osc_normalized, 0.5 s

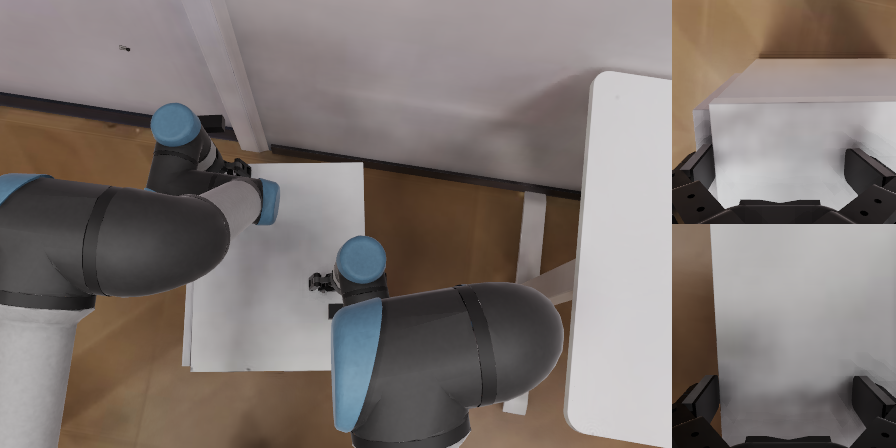R 487 76 -275, -4 7 -100, -18 98 7, 85. L 662 375 -279, -3 -8 -100, 18 -98 7, 85. Camera 320 69 989, 23 4 -97, 16 -99 0

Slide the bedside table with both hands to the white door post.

[-0.005, 0.037, 0.009, 0.000, 0.000, 0.000, -0.99, 0.008, -0.013, 0.002, 0.000, 0.000, 0.000, -1.00]
